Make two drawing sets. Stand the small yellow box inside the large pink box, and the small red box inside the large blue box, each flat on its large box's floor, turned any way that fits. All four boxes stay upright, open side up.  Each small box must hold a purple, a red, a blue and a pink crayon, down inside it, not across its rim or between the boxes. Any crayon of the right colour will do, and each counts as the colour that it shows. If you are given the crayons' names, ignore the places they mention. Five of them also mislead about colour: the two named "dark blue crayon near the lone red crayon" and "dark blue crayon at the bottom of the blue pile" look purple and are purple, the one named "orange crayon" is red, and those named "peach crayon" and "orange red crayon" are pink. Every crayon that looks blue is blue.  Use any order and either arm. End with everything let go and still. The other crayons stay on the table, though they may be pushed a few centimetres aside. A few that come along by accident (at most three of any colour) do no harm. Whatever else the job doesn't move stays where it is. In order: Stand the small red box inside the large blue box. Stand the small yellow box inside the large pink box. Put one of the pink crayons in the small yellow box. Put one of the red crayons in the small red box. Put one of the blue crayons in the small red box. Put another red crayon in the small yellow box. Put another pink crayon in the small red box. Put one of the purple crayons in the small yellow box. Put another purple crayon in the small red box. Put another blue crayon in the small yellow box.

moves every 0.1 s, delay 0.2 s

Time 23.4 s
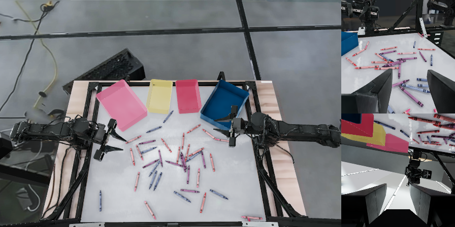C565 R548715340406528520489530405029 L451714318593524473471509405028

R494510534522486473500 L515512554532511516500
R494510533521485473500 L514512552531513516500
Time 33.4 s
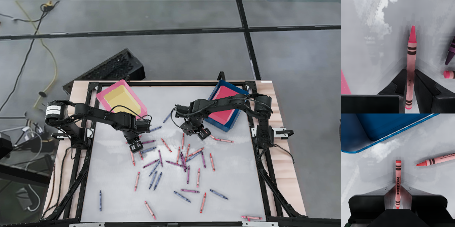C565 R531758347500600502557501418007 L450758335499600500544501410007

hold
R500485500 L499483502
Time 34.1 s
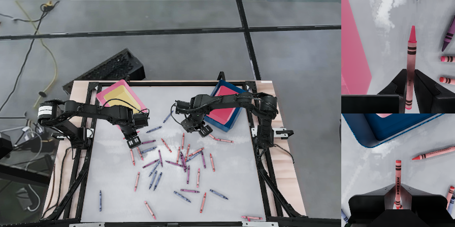C565 R531742347500600502557502418007 L448742341498600500542501409007

R540480524501487500495 L485486535501539500494
R549497530501486500495 L485489535501539500494
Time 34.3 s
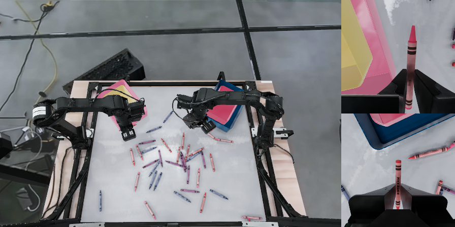C565 R536733350501600502562501421007 L444736348498600501521501402007

R554506533500486499495 L485493534501538500494
R553505533501485500495 L486494533501539500494
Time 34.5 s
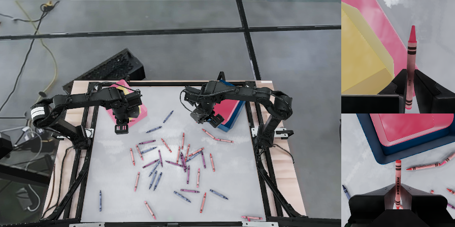C565 R546732355500600502569501427007 L441734355498600501494501400007

R553505532501485500495 L485498533501538500494
R553505532501486499495 L485501535501539501494
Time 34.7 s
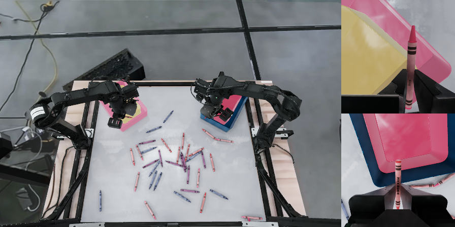C565 R557732362500600501576501435007 L438733361499600501467501405007

R546516529500489499495 L484511536501538501494
R539528525500491500495 L486520536501537500494
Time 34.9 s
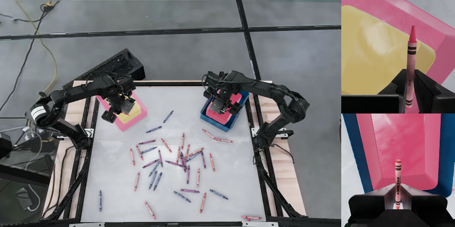C565 R570734370500600501583501444007 L435734370499600501438501422007

R522536514500495500495 L489532527501522500494
R508538506 L493539519500508500494
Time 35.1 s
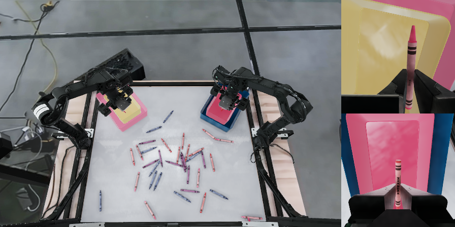C565 R576739373499600501585501448007 L432737375500600502424501435007

R500532501 L497535509
R500526501 L499527504
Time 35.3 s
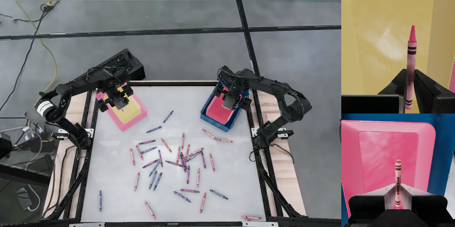C565 R578746375499600501586501450007 L431745379500600502420501440007

R500514500500500500514 L500515501500500500514
R500505500500500500511 L500506500500500500510
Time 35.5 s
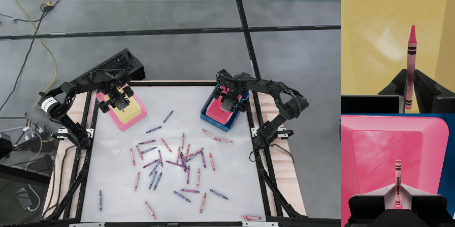C565 R578752375499600501586502449007 L430751380500600502420501440007

R500500500501500500508 L500500501501500500507
hold
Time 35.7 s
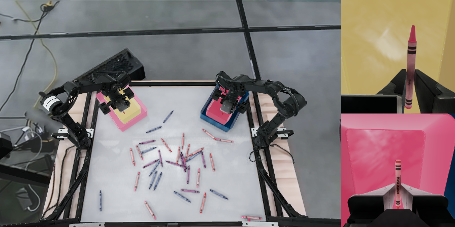C565 R578753375499600501586501450017 L430752380500600502420501440016

hold
hold
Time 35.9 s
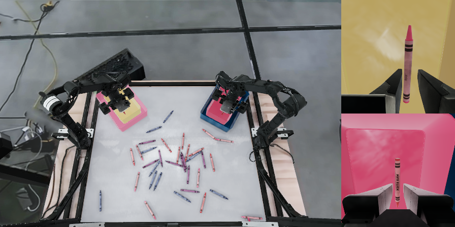C565 R579753375499600501586501449017 L430752380500600502420501440016

hold
hold
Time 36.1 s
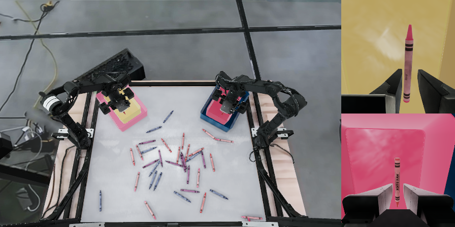C565 R578752375499600502586502449017 L430751380500600502420502440016

hold
R498485499 L501484498
R495469499 L501468496
R480459497500500501510 L505456482500500500510
R466458494499500501510 L508454469499500500510
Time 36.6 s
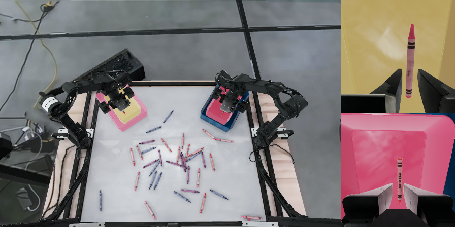C565 R577747375499600502586502449017 L431746380500600502420501440016

R449470492500500501506 L514470452499504500506
R442484491500501501500 L516487442499508500500
